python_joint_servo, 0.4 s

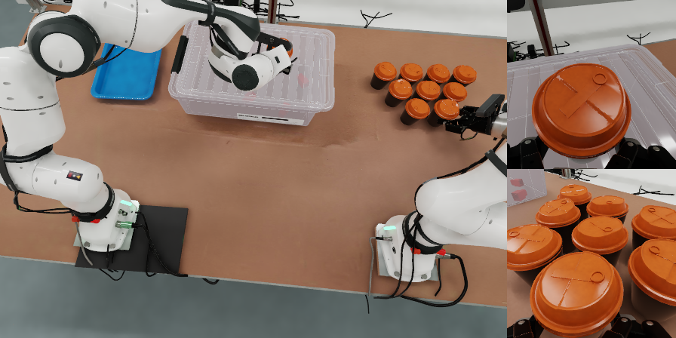R joints -19 29 -22 -128 81 114 -151, 490 -722 59, 54 59 -60, 73 -69 -1, 73. L joints -7 37 -50 -105 106 137 -104, 552 -27 226, 75 -25 -61, -32 -95 0, 72. Camera -202 -2 1038, 37 2 -93, 9 -100 1
right.servo_j([-0.340, 0.513, -0.392, -2.238, 1.417, 1.997, -2.635])
right.gripper.move(0.073)
left.servo_j([-0.128, 0.652, -0.878, -1.828, 1.844, 2.389, -1.810])
left.gripper.move(0.072)

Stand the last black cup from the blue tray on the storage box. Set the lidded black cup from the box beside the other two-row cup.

right.servo_j([-0.366, 0.564, -0.373, -2.208, 1.460, 1.969, -2.678])
right.gripper.move(0.033)
left.servo_j([-0.154, 0.677, -0.859, -1.811, 1.919, 2.378, -1.861])
left.gripper.move(0.033)
